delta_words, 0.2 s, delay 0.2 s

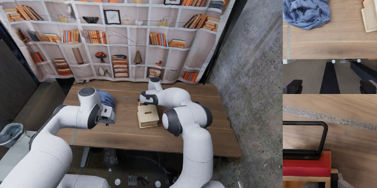R 117 980 723, 0 100 0, 99 0 17, 5. L -220 754 406, 0 100 0, 100 0 -8, 78. Camera 1072, 2 76 64, 100 -3 0

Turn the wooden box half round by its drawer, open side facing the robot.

R right 58 up 4 near 22 ccw 3 close 5
